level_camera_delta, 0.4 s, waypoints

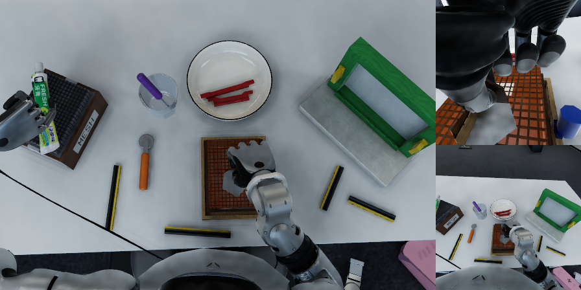R 30 877 178, -37 93 -9, 16 -3 -99, 3, tips 9 -83 131, 6 -100 131, 13 -74 87, 27 -78 83, 40 -81 75. L -334 778 278, -15 59 80, 98 -3 21, 55, tips -9 62 136, -10 132 133, 5 79 82, 19 82 79, 34 82 75. Camera 947, 0 97 25, 100 0 0

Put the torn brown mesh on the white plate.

R499472551503503500497t500500500i500500500 L500500500500500500503t500500500i500500500
